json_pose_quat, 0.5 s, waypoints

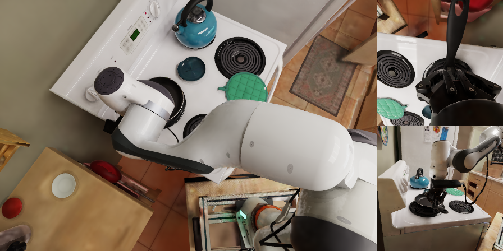R 409 451 68, 0 -1 -100, 45 89 -1, 19. Camera 225 300 749, 22 -2 -97, -6 -100 1
{"arm": {"position": [0.409, 0.451, 0.068], "rotation": [0.001, -0.231, -0.973, 0.004], "gripper": 0.019}}

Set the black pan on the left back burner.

{"arm": {"position": [0.411, 0.457, 0.060], "rotation": [0.001, -0.227, -0.974, -0.002], "gripper": 0.000}}
